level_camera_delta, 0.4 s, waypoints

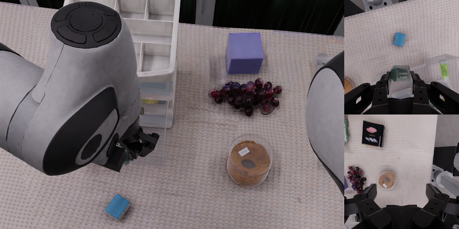R 234 516 215, -1 100 1, -12 1 -99, 85. L -85 652 270, 0 100 0, -94 0 35, 31. Camera 826, 0 89 46, 100 0 0

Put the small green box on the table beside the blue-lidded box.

L582579438500499500469
